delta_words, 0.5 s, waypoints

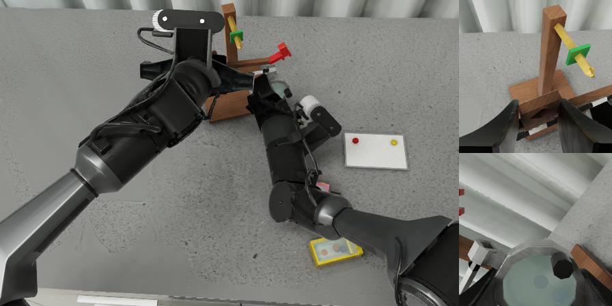R 46 611 436, -13 10 99, 51 86 -2, 58. L -57 505 416, 11 62 78, 99 0 -15, 29. Camera 715, -4 88 47, 100 4 0

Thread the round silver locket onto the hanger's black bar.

R left 23 up 1 near 4 ccw 1 tipright 1 close 41 L tipaway 0 close 29
